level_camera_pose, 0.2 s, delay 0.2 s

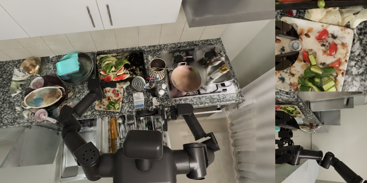R -17 1078 269, -100 0 -3, 0 -100 0, 44. L -302 1234 477, 0 100 0, 12 0 -99, 35. Camera 1262, -2 93 38, 100 2 0
R496769317400500497500400500044 L425809369500600500512500401035

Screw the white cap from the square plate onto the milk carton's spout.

R496770317 L425805369504600500512500401000
